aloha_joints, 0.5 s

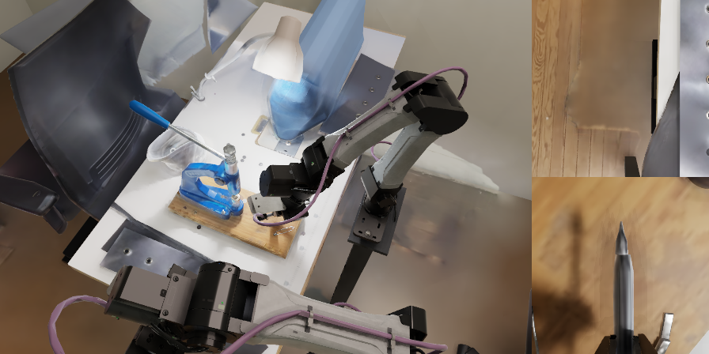R joints 35 76 33 -27 10 -11, 228 -108 56, 37 4 -93, 65 -73 22, 6. L joints 13 73 91 -79 5 10, 270 278 323, 49 2 -87, 3 -100 0, 90. Camera 53 369 977, 22 -51 -83, -92 -39 0
[0.228, 1.274, 1.585, -1.382, 0.093, 0.177, 1.00, 0.609, 1.335, 0.579, -0.475, 0.180, -0.184, 0.07]

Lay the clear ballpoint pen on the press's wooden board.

[0.228, 1.274, 1.585, -1.382, 0.093, 0.177, 1.00, 0.641, 1.458, 0.589, -0.280, 0.140, -0.177, 0.01]
